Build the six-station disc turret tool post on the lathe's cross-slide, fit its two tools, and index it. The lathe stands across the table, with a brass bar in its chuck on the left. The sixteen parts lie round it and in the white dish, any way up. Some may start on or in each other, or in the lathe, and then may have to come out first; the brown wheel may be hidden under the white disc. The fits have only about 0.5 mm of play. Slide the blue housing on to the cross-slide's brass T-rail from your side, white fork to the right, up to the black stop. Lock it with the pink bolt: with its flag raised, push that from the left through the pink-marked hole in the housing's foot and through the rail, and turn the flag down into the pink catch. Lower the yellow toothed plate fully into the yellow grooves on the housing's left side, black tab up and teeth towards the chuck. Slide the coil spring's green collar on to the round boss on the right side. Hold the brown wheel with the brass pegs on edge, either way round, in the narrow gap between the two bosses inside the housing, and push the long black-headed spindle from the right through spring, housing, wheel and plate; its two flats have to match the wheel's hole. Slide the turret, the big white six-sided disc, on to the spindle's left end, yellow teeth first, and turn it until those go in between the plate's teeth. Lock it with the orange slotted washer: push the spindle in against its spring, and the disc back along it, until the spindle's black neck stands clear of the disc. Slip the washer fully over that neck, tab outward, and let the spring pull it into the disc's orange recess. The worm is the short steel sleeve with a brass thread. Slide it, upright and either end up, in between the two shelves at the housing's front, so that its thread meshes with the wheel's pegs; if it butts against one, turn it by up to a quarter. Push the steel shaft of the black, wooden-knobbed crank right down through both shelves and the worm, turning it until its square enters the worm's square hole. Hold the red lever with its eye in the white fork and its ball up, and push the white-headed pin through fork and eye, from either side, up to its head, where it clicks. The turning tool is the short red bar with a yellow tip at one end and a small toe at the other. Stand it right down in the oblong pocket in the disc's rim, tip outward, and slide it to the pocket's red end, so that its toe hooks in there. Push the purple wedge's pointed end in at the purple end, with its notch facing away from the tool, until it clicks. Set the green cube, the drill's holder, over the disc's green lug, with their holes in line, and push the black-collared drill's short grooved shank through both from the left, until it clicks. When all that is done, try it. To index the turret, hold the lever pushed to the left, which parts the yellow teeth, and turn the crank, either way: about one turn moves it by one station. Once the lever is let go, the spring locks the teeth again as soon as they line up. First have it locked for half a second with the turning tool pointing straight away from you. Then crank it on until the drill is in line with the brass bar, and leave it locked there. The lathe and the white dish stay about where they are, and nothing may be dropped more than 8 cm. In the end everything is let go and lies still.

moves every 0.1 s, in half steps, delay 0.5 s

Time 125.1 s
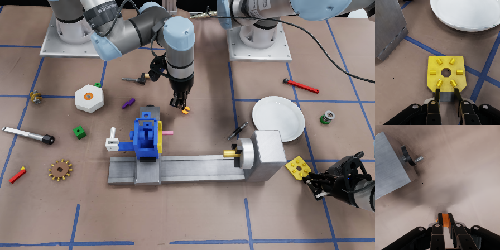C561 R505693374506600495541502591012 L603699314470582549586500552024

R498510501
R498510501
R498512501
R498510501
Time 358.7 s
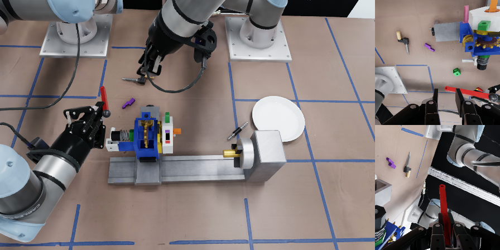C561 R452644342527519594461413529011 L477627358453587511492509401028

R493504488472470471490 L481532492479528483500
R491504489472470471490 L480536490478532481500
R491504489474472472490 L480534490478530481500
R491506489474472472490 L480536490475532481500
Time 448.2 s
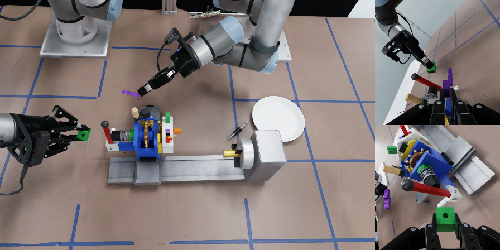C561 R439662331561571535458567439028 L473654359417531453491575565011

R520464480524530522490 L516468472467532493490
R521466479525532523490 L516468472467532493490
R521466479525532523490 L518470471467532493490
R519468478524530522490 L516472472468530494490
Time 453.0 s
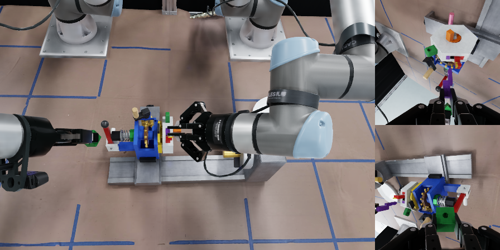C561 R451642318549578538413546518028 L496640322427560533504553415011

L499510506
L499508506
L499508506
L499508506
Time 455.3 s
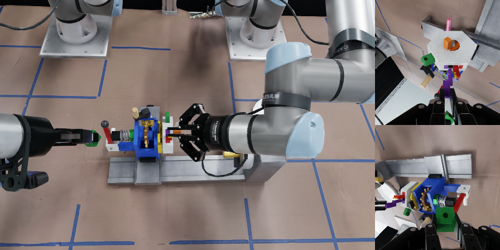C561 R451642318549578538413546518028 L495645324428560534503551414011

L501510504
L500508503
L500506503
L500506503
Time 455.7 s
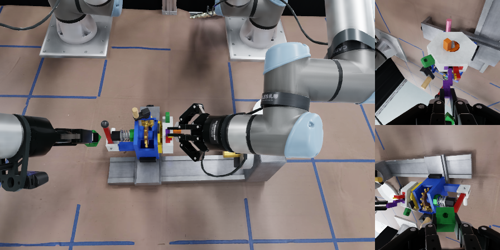C561 R451642318549578538413546518028 L495645325428561534503551414011

L500506503
L500506503
L501506504
L501506504
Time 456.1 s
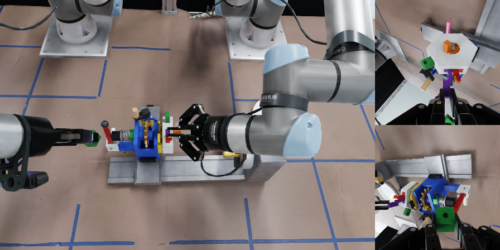C561 R451642318549578538413546518028 L495646325428561534503551414011

L501506504
L501506504
L500504503
hold
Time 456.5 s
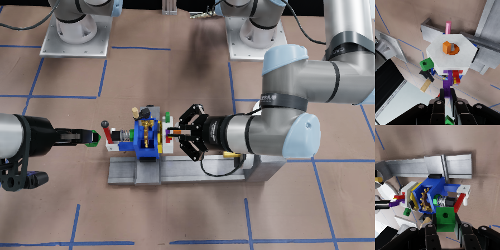C561 R451642318549578538413546518028 L495647325428561534503551414011

hold
hold
hold
L500500500500500500514
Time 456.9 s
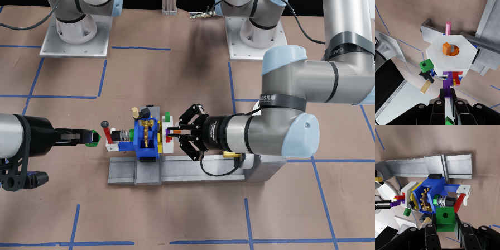C561 R451642318549578538413546518028 L495648326428561534503551414011

L500500500500500500512
L500500500500500500512
L500500500500500500512
L500500500500500500506
hold
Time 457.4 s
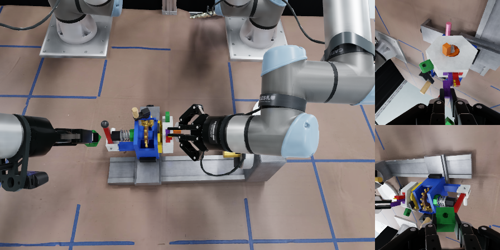C561 R451642318549578538413546518028 L495648326428561534503551414011

hold
hold
hold
hold
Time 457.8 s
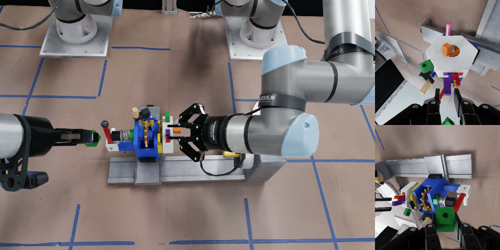C561 R451642318549578538413546518028 L495648326428561534503551414023

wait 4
L494490495
L488482491
L488482491
L483476488
L481474485498498501500
L483478488
L487484490498498501478
L492492493500498500478
L496496495500500500478
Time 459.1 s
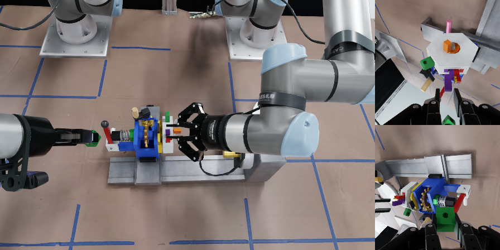C561 R451642318549578538413546518028 L494646325428561534503551414023

L498498497
L498498497500500500490
hold
hold
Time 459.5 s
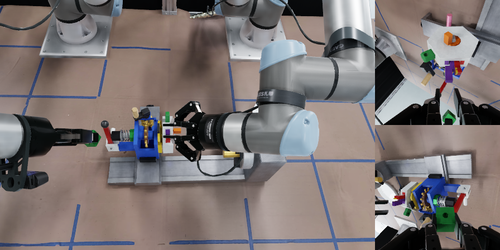C561 R451642318549578538413546518028 L493644324428561533503551414023

hold
hold
hold
hold
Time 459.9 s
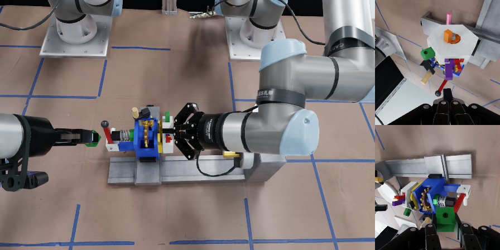C561 R451642318549578538413546518028 L492643324428561533503550414001

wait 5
L501506504
L500510507
L500512507
L500512507
L500510507
L500510507
L500508507
L500508507
L499508506
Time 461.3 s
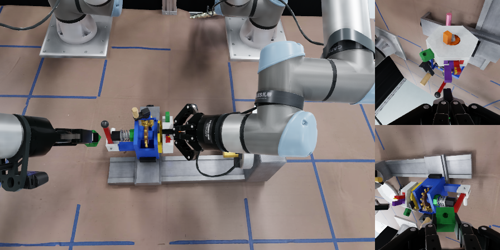C561 R451642318549578538413546518028 L492645324428561533503551414001

L499506506
L499506506
L499504506
L499506506
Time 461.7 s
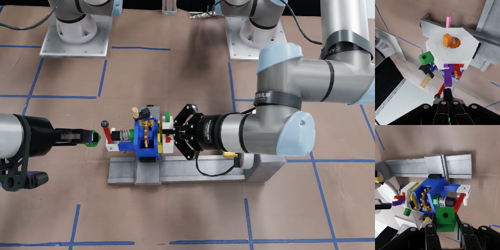C561 R451642318549578538413546518028 L492646325428561533503551414001

L499504506
L499504506
L499504506
L498504504
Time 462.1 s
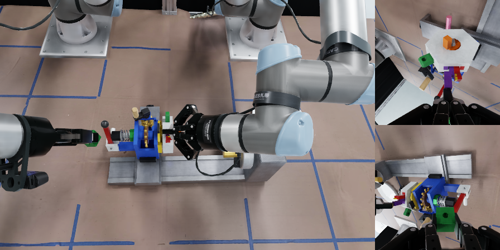C561 R451642318549578538413546518028 L492647326428561533503551414001

L500504503
L500504503
L501504504
L499504506
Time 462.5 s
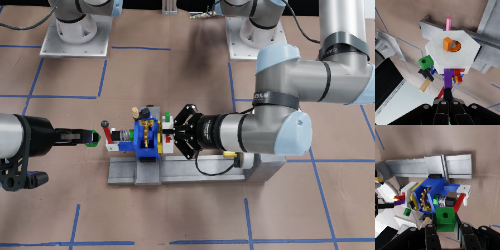C561 R451642318549578538413546518028 L492648326428561533503551414001

L501504504
L500502503
hold
hold
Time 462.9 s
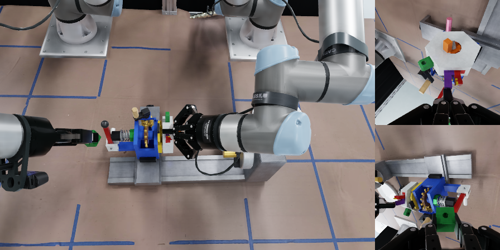C561 R451642318549578538413546518028 L492649327428561533503551414001

hold
hold
hold
hold
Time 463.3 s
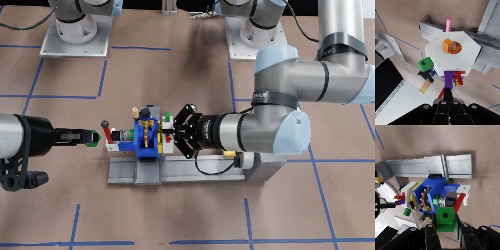C561 R451642318549579538413545518028 L492649327427561533503550414001

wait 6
R506498505498494504490 L500492497
R513494510496486508490 L504480492503498500500
R518492514493480513490 L505470486
R521490517491476515490 L504464482
R525488519489470516490 L513474490510488500531
R527486522486466518490 L518486501517478499531
R530484522486466518490 L523496510523472500531
R530484522485466519490 L526502520526468500531
R531484524486464521490 L528508526527466502518
R531484524486464521490 L528512529527466502500
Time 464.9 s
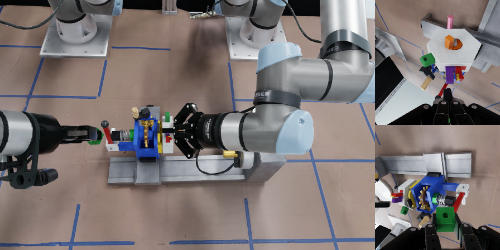C561 R453642320541582540409541509028 L492645325427560533504551414001

R523486517489472516490 L523510523521474501500
R523486517488472517490 L524512525521474501500
R526486518488472517490 L524514525521472501500
R527486519486468518490 L526516528524470502500
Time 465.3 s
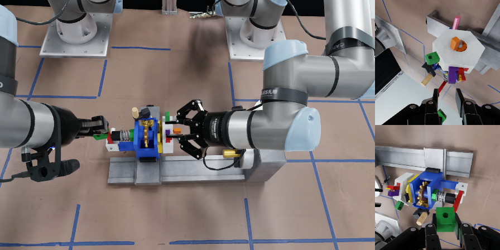C561 R456640323529587540406534494028 L495645327423557530514559421032

R522488516488474514490 L521512521518476501500
R523490517488472514490 L523512523520474500500
R526490518489472516490 L524512525521472501500
R527490519488468517490 L526514528524470502500
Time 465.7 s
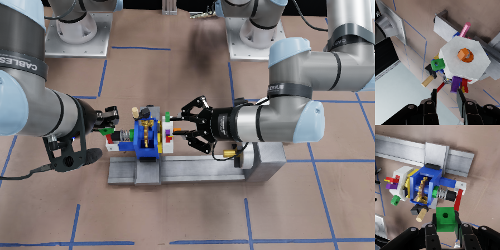C561 R459639325517590539406526480028 L498647330420554526522567429032

R522492516491476515490 L520512523518476501500
R523492517489474516490 L521512524521474501500
R525492519488472517490 L521514524521472501500
R527492519486468518490 L525516526524468502500
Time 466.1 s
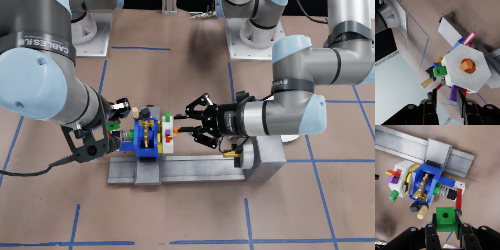C561 R462638327506593536407519468028 L501649333417552521529573438032

R522494516488474514490 L521512521520476500500
R523494517489472516490 L523512523521474501500
R525496519489472516490 L524514525521472501500
R529496521488468517490 L526516528524470502500
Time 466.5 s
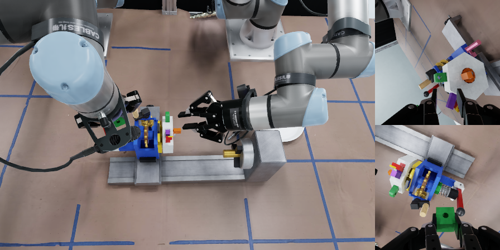C561 R465637329496595532410511457028 L503651336415549516535578449032

R522498516491476515490 L521512521518476501500
R523498517489474516490 L523514523520474500500
R525498519488472517490 L523514523521472501500
R527498519486468518490 L525516526524470502500
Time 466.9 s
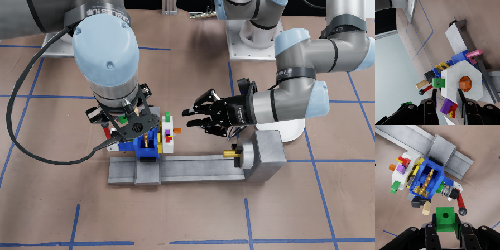C561 R468636331486595527416503446028 L506653339413548511540583461032

R522498516490474513490 L521512521518476501500
R525500516489472516490 L523514523521474501500
R526502518489472516490 L524514525523472500500
R529504521488468517490 L527516525526470500500
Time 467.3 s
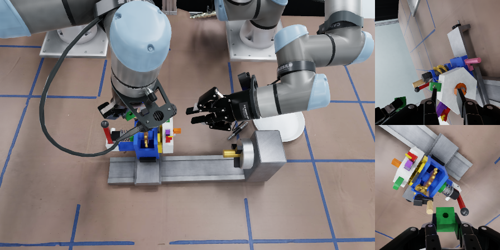C561 R471636334477595521423495437028 L508655342412547505544586473032

R531506521486466521490 L529518528527466502500
R533506523486464521490 L531520527528464501500
R533506523486464521490 L531520527527464502500
R533508523486462521490 L531520527528464501500
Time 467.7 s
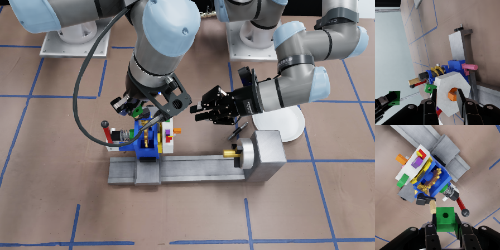C561 R474636336469594513431487429028 L511657345411546500546588486032

R534510524484462522490 L532520526528462501500
R533510523486464521490 L531518524528464501500
R534512524486462521490 L531520521528464501500
R535512523484462522490 L531522521530464502500
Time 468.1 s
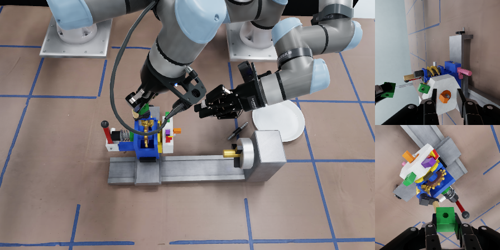C561 R478637338460591503444478421028 L515659348412546492546589503032

R534512522486464521490 L530522520528466501500
R535514523486462521490 L532522518528464501500
R535514523484462522490 L532522518528464501500
R533514523486464521490 L532520516528464501500
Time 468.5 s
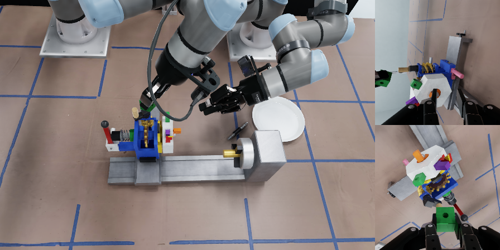C561 R482639341452587491459468415028 L518661351413547485544587520032

R533516520486464521490 L532520516528464501500
R535520519486464521490 L533520513528464501500
R533522517486464521490 L533520513528464501500
R528528506489472516490 L531522511528464501500
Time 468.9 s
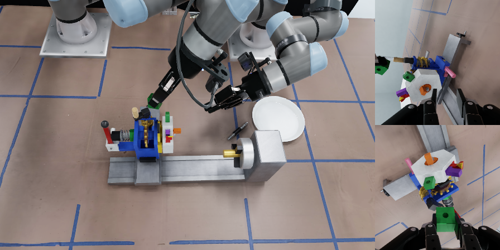C561 R486640343447582478476460412028 L522664354416549478539584537032

R519534498493480510490 L532522508528466501500
R511540489495488506490 L532522508527466502500
R507536487498494504490 L525516506521472501500
R504526489 L529518505524468502500
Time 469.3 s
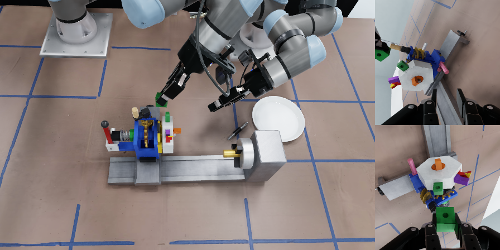C561 R490642346444575465493453412028 L525666355419552471532579552032

R502518493 L532520506528466501500
R500510497 L528518504526468500500
R500506500 L532522503528464501500
R500504500 L535524503530462500500
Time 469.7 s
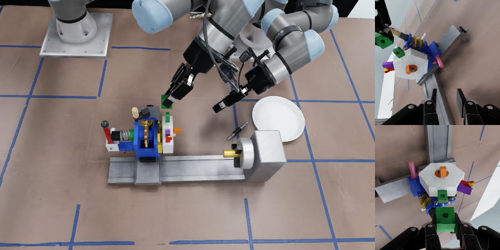C561 R492646345444572458502451413028 L529669357423555466523572565032

L531520501526466500500
L534522502528464501500
L536524500531462501500
L530520500526466500500
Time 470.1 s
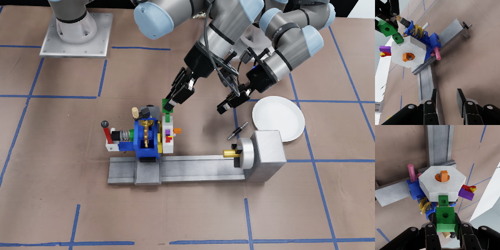C561 R493648345444571457503450413028 L532671357428558463514565575032

L533522500528464501500
L536524500531462501500
L532520498526466500500
L534522499528464501500
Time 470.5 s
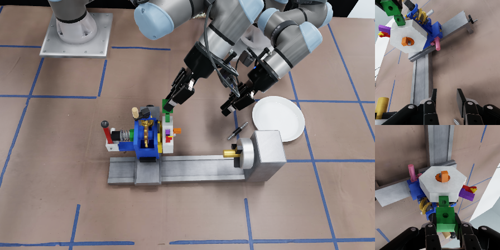C561 R493648345444571457503451413028 L536674357433563459501555583032

L536524500531462501500
L531520501526466500500
L533520500528464501500
L533520500528464501500
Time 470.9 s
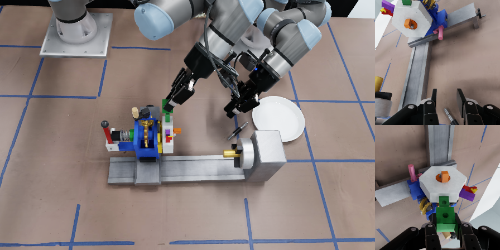C561 R493648345444571457503451413028 L540677358439567458488545589032

L530520500526466500500
L530518500526468500500
L529518498526470500500
L527518499523470500500
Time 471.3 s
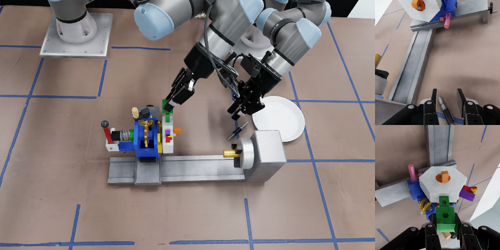C561 R493648345444571457503451413028 L544680358445572458474534591032

L524516499521474501500
L523514500520474500500
L520514500518478501500
L520512500517478499500
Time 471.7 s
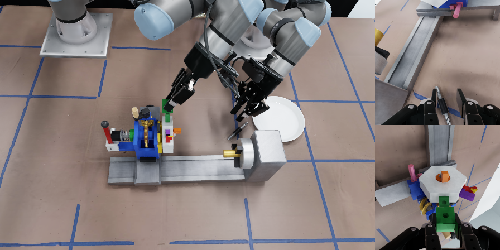C561 R493648345444571457503451413028 L547682358451577459462524589032

L517512499516480501500
L517510499514482499500
L514510499513484500500
L513508500510488500500
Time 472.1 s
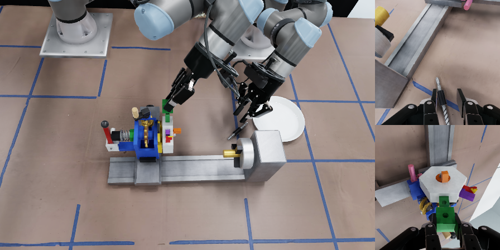C561 R493648345444571457503451413028 L550684358455580460452516586032

L512508499510488500500
L510506500508490501500
L510506500508490501500
L510506500508492501500
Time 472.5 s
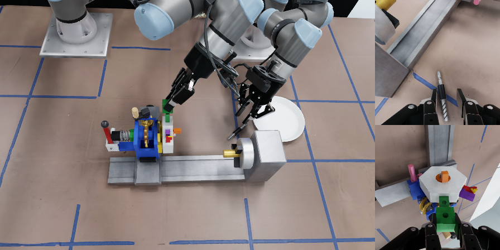C561 R493648345444571457503451413028 L552685358458583462445510583032

L510506500507492500500
L509506498507492500500
L509506498507492500500
L509504498507492500500
